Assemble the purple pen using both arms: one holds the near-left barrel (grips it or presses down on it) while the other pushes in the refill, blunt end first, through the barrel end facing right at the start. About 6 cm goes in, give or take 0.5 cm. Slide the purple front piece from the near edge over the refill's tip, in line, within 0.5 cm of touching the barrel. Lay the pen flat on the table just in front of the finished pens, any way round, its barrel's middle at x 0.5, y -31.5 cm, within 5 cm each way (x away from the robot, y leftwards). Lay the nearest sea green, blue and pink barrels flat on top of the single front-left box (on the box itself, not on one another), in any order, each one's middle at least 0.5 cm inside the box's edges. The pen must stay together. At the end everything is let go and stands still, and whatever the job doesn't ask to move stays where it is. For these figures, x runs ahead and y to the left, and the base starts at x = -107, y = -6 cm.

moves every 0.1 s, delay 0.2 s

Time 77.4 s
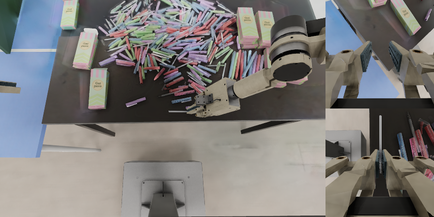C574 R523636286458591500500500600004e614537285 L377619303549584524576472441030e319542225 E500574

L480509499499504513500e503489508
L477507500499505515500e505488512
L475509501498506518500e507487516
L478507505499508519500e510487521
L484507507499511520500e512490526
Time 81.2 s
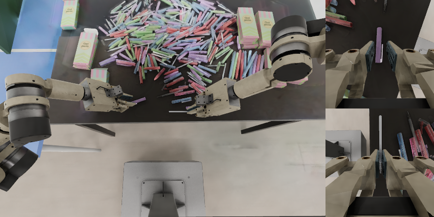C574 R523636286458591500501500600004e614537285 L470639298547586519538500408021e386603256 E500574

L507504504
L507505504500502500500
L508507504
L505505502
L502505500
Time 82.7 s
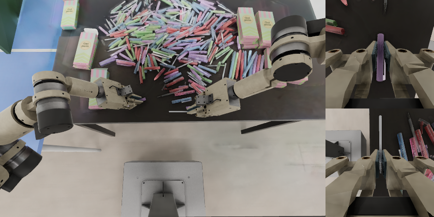C574 R523636286458591500501500600004e614537285 L475645301548586518534500406011e389603256 E500574

L500496500
L500492500
L500489500
L500486500
L501486501
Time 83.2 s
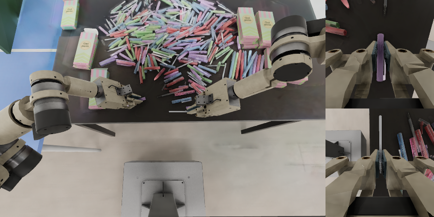C574 R523636286458591500501500600004e614537285 L475643301547586517534500406011e389602257 E500574

L501486501
L500490500
L500496500
hold
hold
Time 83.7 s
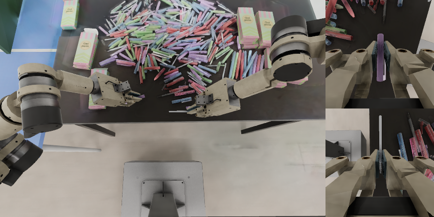C574 R523636286458591500501500600004e614537285 L475637301547586517534500406011e391599260 E500574

hold
L513500492500507500490e508496504
L540499473499521500490e524489511
L556497459500529500490e535484514
L542496467501522500490e528487510
L517498486501509500490e513494504
L503500499
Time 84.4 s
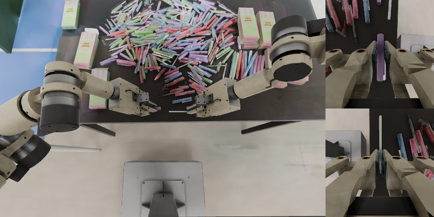C574 R523636286458591501501500600004e614537285 L494636287550586500501500400011e399596263 E500574

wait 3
R499500500
R497501499
R496501499
R497500499e491487499
R498500499e491485499
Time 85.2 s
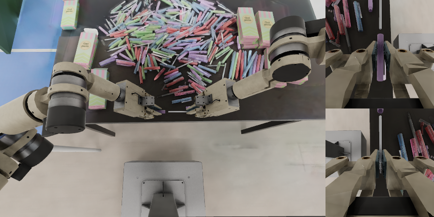C574 R522636286458591500501500600004e613536285 L494636287551586500500500400011e401595264 E500574

R500501501
R498500500
R497500500
R497500500
Re495493499
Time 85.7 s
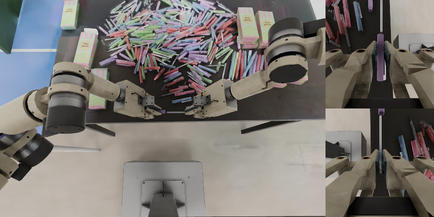C574 R521636285458591500501500600004e611533285 L494636287551586500500500400011e401595264 E500574

R498500500e495492499
R499500501
R498500501
R498500501
R498500500
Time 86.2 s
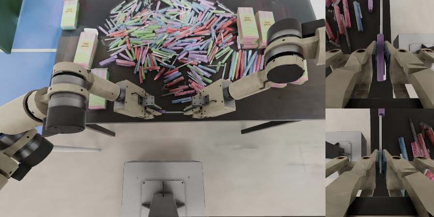C574 R520636286458591500501500600004e609532285 L494636287551586500500500400011e401595264 E500574

hold
R498499500
R497499500
hold
Re497495499
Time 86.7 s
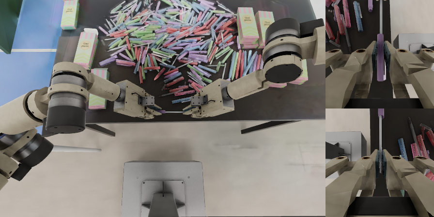C574 R519636285458591500501500600004e608532285 L494636287551586500500500400011e401595264 E500574

Re497495499
hold
hold
hold
hold
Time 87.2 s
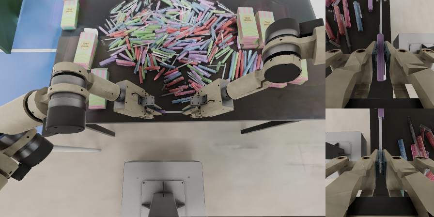C574 R519636286458591500501500600004e607531285 L494636287551586500500500400011e401595264 E500574

hold
hold
hold
R496501500
R493501501
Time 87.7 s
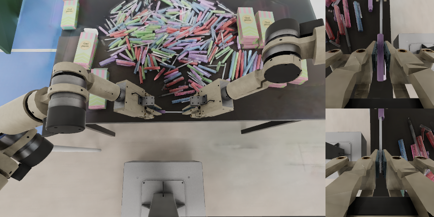C574 R519636285458591500501500600004e606531285 L494636287551586500500500400011e401595264 E500574

R489500500
R487500500
R492500500
R492500499
R488500500
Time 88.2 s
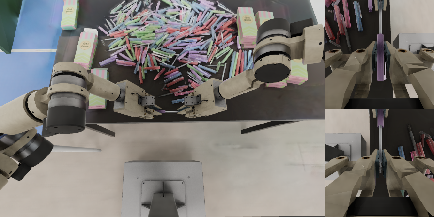C574 R514636286458591500500500600004e602532285 L494636287551586500500501400011e401595264 E500574

R492500500
R492500499
R489500500
R490500500
R491500500e490497499
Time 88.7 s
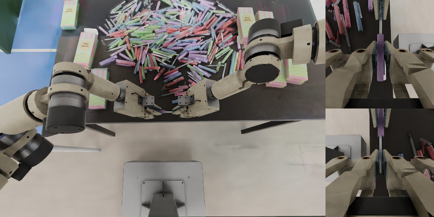C574 R509636286458591501501500600004e598532285 L494636287551586500500500400011e401595264 E500574

R493500500e491496498
R495500500
R496500500
R497500500
R499500499500499500516
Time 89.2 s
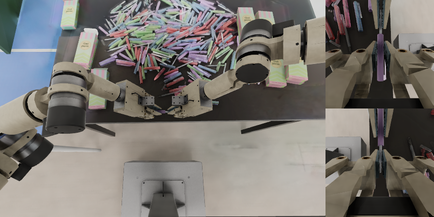C574 R505636286458591501501500600004e594532285 L494636287551586500500500400011e401595264 E500574

R500500499500499500516
R500499500500500500513
hold
hold
hold
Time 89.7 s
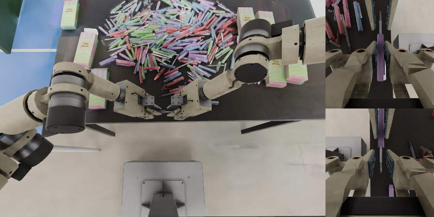C574 R505636286458591500500500600018e594532285 L494636287551586500500500400011e401595264 E500574

hold
R502495500
R503490500
R507490501
R510491501
R510490500
R510491500
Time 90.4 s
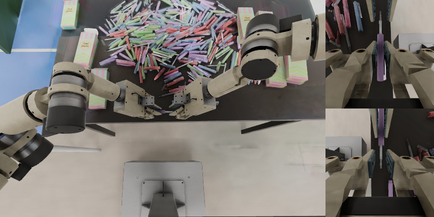C574 R508632286458591500500500600018e597529284 L494636287551586500500500400011e401595264 E500574

R509492501
R504496501
hold
Re498496499
Re498495499
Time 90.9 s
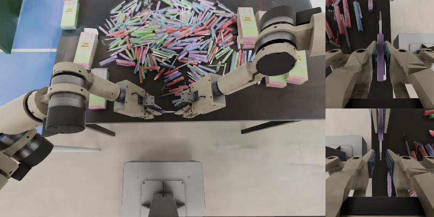C574 R511629286458591500500500600018e601526284 L494636287551586500500500400011e401595264 E500574

hold
hold
R516505505e512500500
R554516515500499497500e539502499
R579522518500499495500e556504496
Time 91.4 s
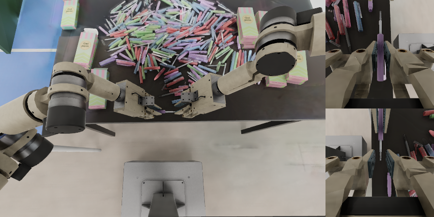C574 R514630287458591500499500600018e604526283 L494636287551586500500501400011e401595264 E500574

R563517510500500497500e546503494
R527507503e519501496
R505501501
R500500500
hold
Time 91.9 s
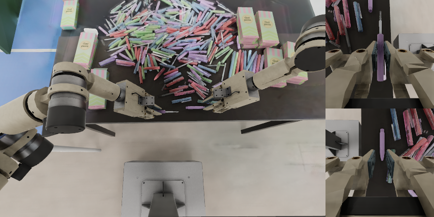C574 R538637292463593500498500600018e619527282 L494636287551586500500501400011e401595264 E500574

hold
R494502500
R488504501
R487504501
R487504500
R492503500
R493503500
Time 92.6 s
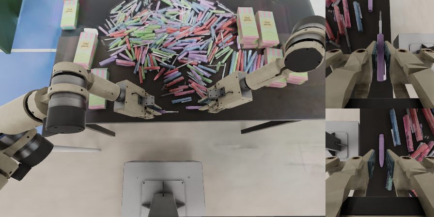C574 R533638292463593500498499600018e615529283 L494636287551586500500501400011e401595264 E500574

R489505501
R487506501
R492503500
R494504500
R492507501
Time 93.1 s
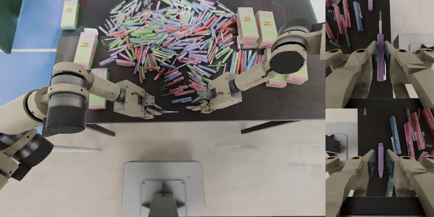C574 R528640292463593500498499600018e610531285 L494636287551586500500501400011e401595264 E500574

R495505500
R498505499
R500507500
R500507500
R500505500
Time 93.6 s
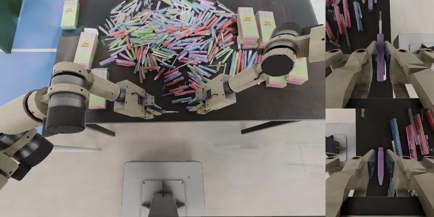C574 R526644292463593500499500600018e608533285 L494636287551586500500501400011e401595264 E500574

R500504500
R500503500
R500501500500500500481
R500500500500500500481
R500500500500500500490
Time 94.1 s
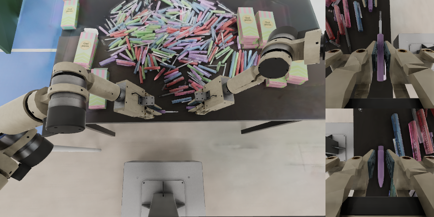C574 R526646292463593500499500600014e607534285 L494636287551586500500501400011e401595264 E500574

R500500500500500500490
R500500500500500500490
R500496500
R500492500
R500489501
R500487500
R500486500
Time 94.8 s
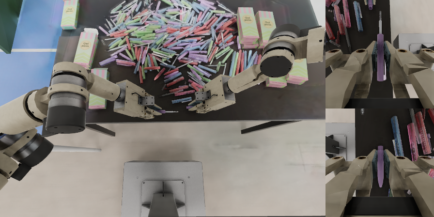C574 R526643292463593500498500600010e608532285 L494636287551586500500501400011e401595264 E500574

R500486501
R499490501
R499496500
hold
hold
